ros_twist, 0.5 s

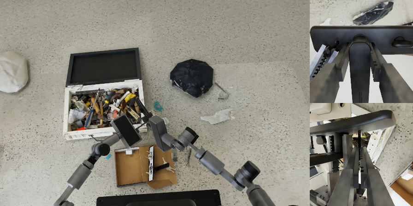R 528 30 188, 61 41 -67, -65 -22 -73, 2. L 563 41 191, 59 -75 -31, 81 51 29, 22. Camera 15 8 1428, 46 -1 -89, -5 -100 -1

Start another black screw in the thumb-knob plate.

right_twist: {linear: {x: 0.006, y: -0.009, z: -0.003}, angular: {x: 0.00, y: 0.00, z: 0.00}}
right_gripper: {position: 0.000}
left_twist: {linear: {x: 0.000, y: 0.000, z: 0.000}, angular: {x: 0.00, y: 0.00, z: 0.00}}
left_gripper: {position: 0.000}
